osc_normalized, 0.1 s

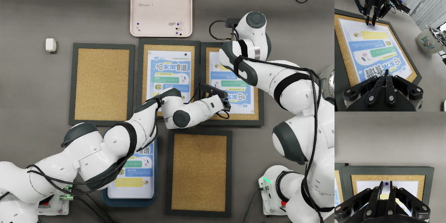R 603 -314 43, -1 -1 -100, -1 -100 1, 26. L 372 -280 43, 29 -64 -71, -44 -75 50, 0. Camera 209 -1 1267, 9 0 -100, 0 -100 0

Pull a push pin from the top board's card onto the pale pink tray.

[0.000, 0.000, 0.000, 0.000, 0.000, 0.000, 0.42, 0.000, 0.000, 0.000, 0.000, 0.000, 0.000, 1.00]
